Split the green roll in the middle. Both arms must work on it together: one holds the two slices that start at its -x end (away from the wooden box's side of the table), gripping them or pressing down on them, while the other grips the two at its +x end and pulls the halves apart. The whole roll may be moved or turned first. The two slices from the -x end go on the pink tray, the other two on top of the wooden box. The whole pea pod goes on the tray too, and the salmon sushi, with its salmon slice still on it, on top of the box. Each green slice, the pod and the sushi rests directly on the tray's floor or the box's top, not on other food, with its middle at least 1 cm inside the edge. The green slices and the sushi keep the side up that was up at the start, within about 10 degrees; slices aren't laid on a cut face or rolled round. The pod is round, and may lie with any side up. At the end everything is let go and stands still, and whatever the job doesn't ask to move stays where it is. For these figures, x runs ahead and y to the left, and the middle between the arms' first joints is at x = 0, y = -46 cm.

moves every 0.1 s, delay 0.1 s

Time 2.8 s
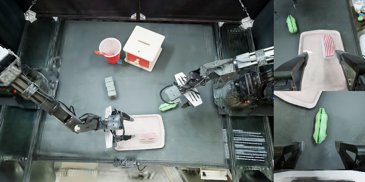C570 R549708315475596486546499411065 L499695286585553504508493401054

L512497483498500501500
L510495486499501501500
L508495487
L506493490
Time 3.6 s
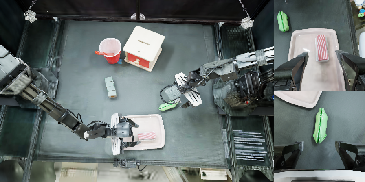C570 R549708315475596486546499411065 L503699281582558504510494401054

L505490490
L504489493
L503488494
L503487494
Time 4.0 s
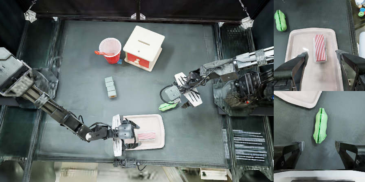C570 R549709315475596486546499411065 L504700280581559505510494401054

L503487494
L502488494
L503487494499501498500
L503488494
L502487494499502497500
L502487494499502497500
L502487495499502498500
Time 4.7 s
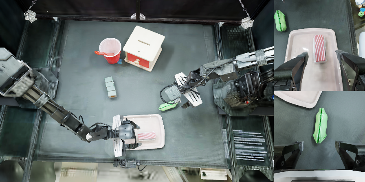C570 R549709315475596486546499411065 L504699280581559505510494401054

L501488495
L502488495
L502487495499501497500
L502487495499501497500
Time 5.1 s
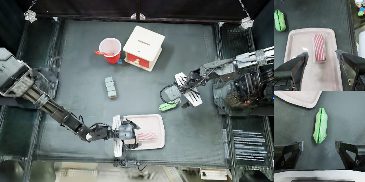C570 R549709315475596486546499411065 L504700279581559504510494401054

R494503496 L507493498
R488507493 L511498500
R481511491500501501500 L517504501499500498500
R475511488500501503500 L522508504
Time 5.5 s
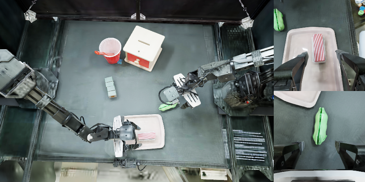C570 R547712314477596486545498411065 L506703279580559504509494401054

R475511489500502504500 L522508504499499497500
R477510490500501503500 L521505502500500497500
R482508492 L517501500500500497500
R486506494 L513497498499501497500
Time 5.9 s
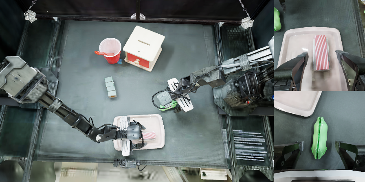C570 R541717312475596487544499410065 L511710281580559506511495401054

R490504494 L511494498499501497500
R492503494 L509494499499501497500
R492500496499500502460 L508491500498500497462
R494498496500500502460 L507488499499500497462
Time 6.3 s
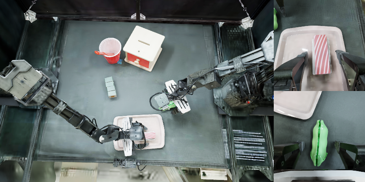C570 R540719311475596487543499410058 L512713281580559505510495401047

R494496496500500502461 L506486499499500497476
R494495497500499502480 L506486498499500497483
R494496497500499502481 L506485499499500497483
R494496497500499502481 L506485498498500497483
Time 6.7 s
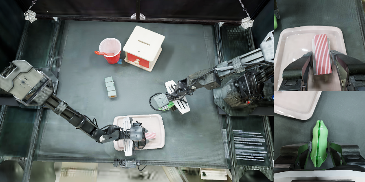C570 R540720311474596487543499410031 L513713281580559506511495401034

R495496497500499502481 L506485499499500497490
R494492497 L505474500498497497490
R495488497 L506460500497495496490
R493482497 L503448505497490495490
R493479496499500503490 L499439508497487495490
R494483496499499503490 L499449503497491495490
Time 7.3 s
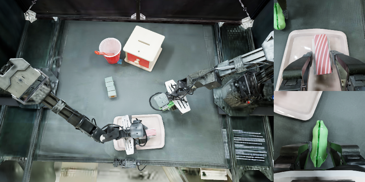C570 R540717311475596487543499410031 L512706285579559515522496403034

R492481495499499503490 L495455509497490496490
R491477493500498503490 L490458516498489497490
R488476489500495502490 L487454523498487497490
R487477486500492502490 L484457527498486497490
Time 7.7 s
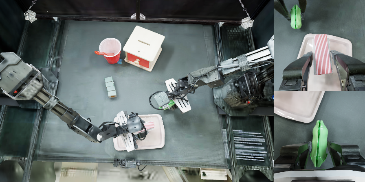C570 R539713310475596487544499410031 L509699289577559524534494406034

R485480484499491502490 L483460530499486497490
R486484482499490502490 L483460531499486497490
R484486480499490502490 L484460533499486498490
R485490480500490502490 L485462535499485498490
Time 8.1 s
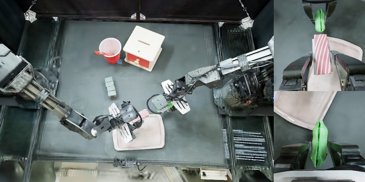C570 R535708306476596484554499416031 L502689300571560539552494415034

R484493479500490502490 L486464537499484498490
R484495479500490502490 L486466537499485497490
R484496478499491502490 L489469540499488497490
R483495479499491502490 L491473541499491497490
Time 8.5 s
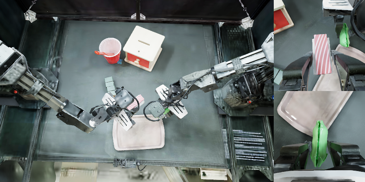C570 R531708301478596482563500422031 L498682313562560551566494425034

R484495479499491502490 L495477543499495498490
R484496478499491501490 L497479543500498498490
R484496478499491502490 L500483542
R484495478499491502490 L502485542500500497490
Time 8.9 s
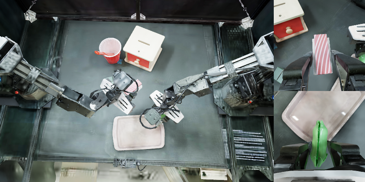C570 R527709295480596479570499429031 L497679327559560554570495429034

R484495478499491502490 L504486542500501497490
R484495478499490502490 L505486543500501497490
R484495478499491502490 L505487543501501497490
R484494477499491502490 L505487542501501497490
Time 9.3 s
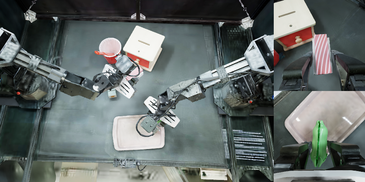C570 R523710290482596477577499436031 L498679342559560554571494430034

R486497479499491502490 L504488541501501497490
R487499481499491502490 L504487542501501497490
R489500484499494502490 L505487542501502497490
R490501485499497502490 L505487542501502497490
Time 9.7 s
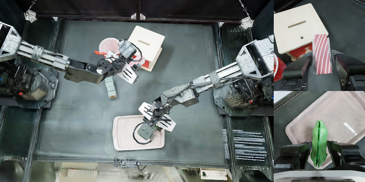C570 R519712286484596476582499443031 L500679356559560554571495429034

R491501487 L507486541501501497490
R492502488 L507486542501501497490
R492501491 L508486542501501497490
R493498491 L509486542501501496490
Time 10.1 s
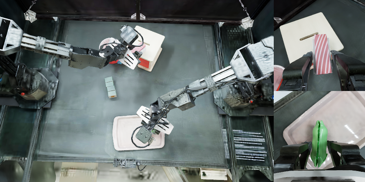C570 R518715284485596476583499444031 L502679369559560554570495429034

R495496492 L509488542501501497490
R495493493 L508487542501501497490
R494492493 L508486541501501496490
R495492493 L508486539501500496490
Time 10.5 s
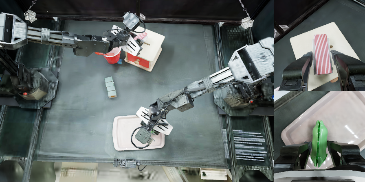C570 R518716284485596476583499444031 L504679386559559555570495429034

R495491494 L508486527501501497490
R496491493 L506493519501501497490
R495491494 L506497512501501497490
R496491493 L505499511502501497490
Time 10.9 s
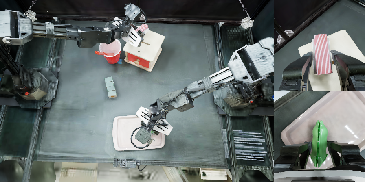C570 R518717284485596476583499444031 L505681393559559555570495429034

R496492494 L503496508502501497490
R496492494 L503495504502501497490
R495491493 L501497502
R496491493 L499499502
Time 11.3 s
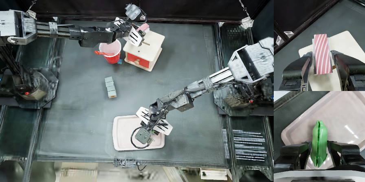C570 R518717284485596476583499444031 L506683395560558555571494429034

R495491493 L499499501
R496492494 L500497502
R495491494 L500497502
R496491494 L500498502
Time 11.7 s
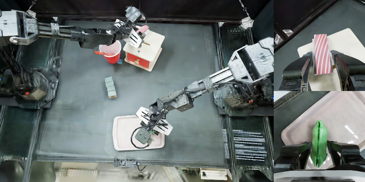C570 R518717284485596476583499444031 L506685395560558555570495429034

R495491494 L499498502
R495492494 L500495502
R495491494 L500494501
R495491493 L499495501
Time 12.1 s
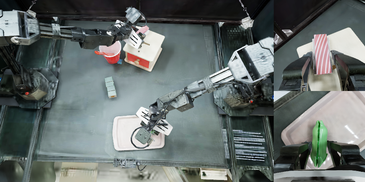C570 R518717284485596476583499444031 L506686395560558555570495429034

R495491494 L499495501
R495492494 L499494501
R497493495 L499494501
R498494496 L499495501
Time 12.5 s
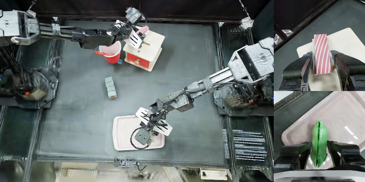C570 R517716283484596475583500444031 L506686395560558555570495429034

R498495498 L499493502
R498496499 L499495501
R498495499 L499495501
R498496499 L499495501
R498495499 L499494502
R499496499 L499494501
R498495499 L499495501
R498496499 L499495500
R499496499 L498495501
R498495500 L499495501
R499496499 L499495501
R500500501500500500490 L499495501500500500521
R502505502 L499495501500500500521
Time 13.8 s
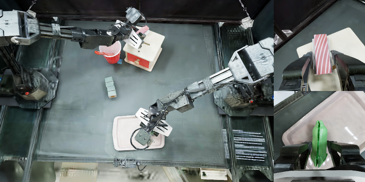C570 R517716283484595475583500444031 L506686395560558555570495429038

R504509503500501499490 L499494501500500499516
R506513505 L500494501
R507511504500501497520 L498483497
R506508505501501498520 L496473492501501498500
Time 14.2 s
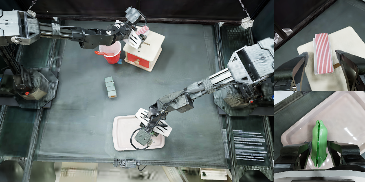C570 R517717282483595475583500444033 L505687396560559555570495429053

R506507505501501498515 L492463487501501497500
R504505505 L490457480501501497500
R502493504500501499500 L488461475501499498511
R500482503500500500500 L486466470501498498511
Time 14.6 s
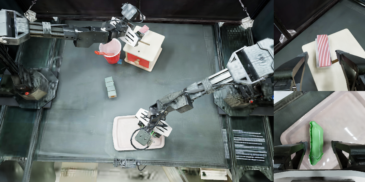C570 R517718283484595475583500445050 L501677392559558556571495430058

R500467507498503502500 L485476466500492498506
R497457512496506505500 L484484463500488499500
R497455517493510508500 L485492461500486499500
R499459523491514510500 L485496462501487500500
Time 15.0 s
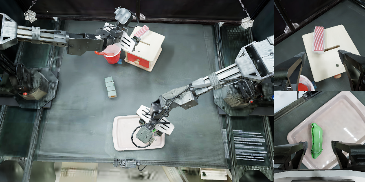C570 R517707283480594473582501443050 L495673382553559561579493439063

R501474519493511507500 L491495475501492499500
R500482523493511507515 L491497475501491500500
R500487530492512509515 L489500472501488499500
R499492539490514511508 L489503464501486499500
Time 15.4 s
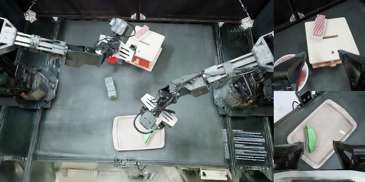C570 R516697290464587467573504432063 L489675371541560569588494454063

R498499544490515510500 L491504460501487499500
R498504544490515509500 L490507463500486500500
R499505542490515508500 L489509464500485500500
R499505540490515508500 L489511465500485499500
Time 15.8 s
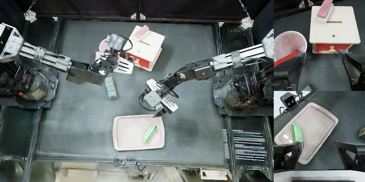C570 R513697303447577465562506422064 L484679358527560575595494471063

R500505539490514507500 L489513465500485499500
R500507538489514507500 L489515466500486499500
R501508538489514507500 L488516467499486500500
R502509531490512505500 L489517467499486500500
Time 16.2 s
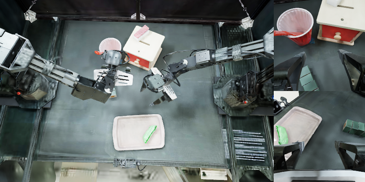C570 R511697314435568466552506415064 L480685348514561578599494487063

R504510524491510502500 L489517467499486500500
R504508513494506500500 L489517467499486500500
R505508505496503499500 L490514469500487499500
R506507502498501498500 L493510476500491499500
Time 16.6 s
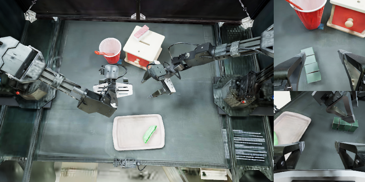C570 R510697322428562468543503410064 L475694337497562578599494508063

R506507500498500498500 L495507480500493500500
R506507500 L496506482500494500500
R506508499498500498500 L497505483499494499500
R505507501498501498500 L497503485499495499500
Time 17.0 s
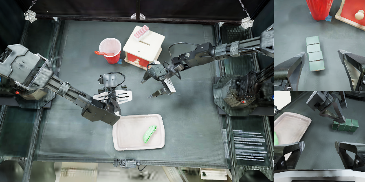C570 R510697321428561467543502410064 L473698332490562578599495516063

R505508501498501497500 L498501487499496499500
R506507500498501497500 L499499491
R506507501 L500499491500499499500
R505507501 L500500490500498498500
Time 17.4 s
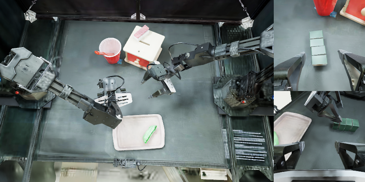C570 R510698321428561467543502410064 L471700329486562577598496522063

R505507501 L499500489500497499500
R505507501 L499500489
R505506501 L500498491
R505506502 L501497494
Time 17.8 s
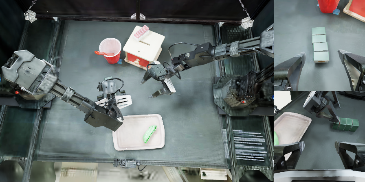C570 R510698321428562467543502410064 L470701327483562576597496525063

R505507501 L502496495
R505507501 L502496496
R505506501 L502496496
R505507501 L503496496
R505506501 L503495495
R505507501 L502495496
R505506501 L502495496
R505506501 L502495496
R505507501 L502495496
R504506501 L502495496
R505507501 L502495496
R505507501 L502495496
R505506501 L499504502500500499500
R505506500 L497513509500499500500
R505507501 L496521513
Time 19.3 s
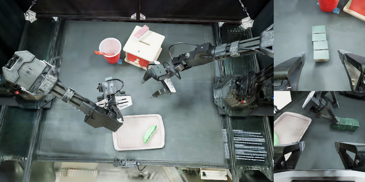C570 R510698321428562467543502410064 L471702327484563576597495525063

R505507501 L495525517
R505507501 L496521514
R505507501 L497516509
R505507501 L499510505
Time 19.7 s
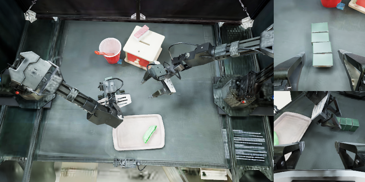C570 R510698321428562467543502410064 L469712331482563576597496526063

R505506501 L499507504
R505506501 L499503503501501500460
R505507501 L500500502501500500460
R505507501 L500498502501500500468
